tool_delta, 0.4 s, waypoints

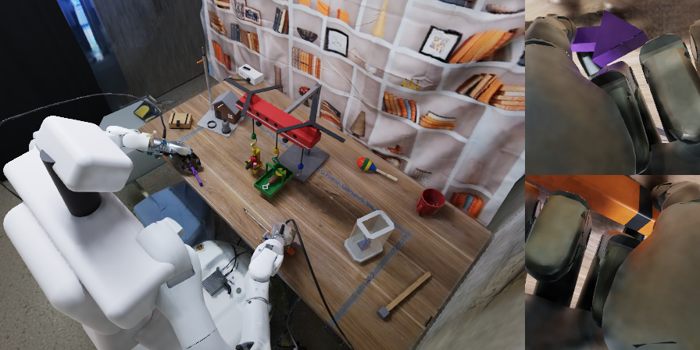R 41 1174 588, -12 98 13, -72 0 -70, 13, tips -39 -150 239, -39 -172 240, -18 -139 143, 9 -133 147, 29 -139 138. L -308 1167 906, 38 77 -52, 81 0 58, 8, tips -9 166 228, -12 181 228, 1 151 133, 23 148 131, 42 154 122. Camera 1185, 0 80 60, 100 0 0

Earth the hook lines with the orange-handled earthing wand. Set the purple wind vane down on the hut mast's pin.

R496500470500500500487i500500500 L481499477500500500492t500500500i500500500
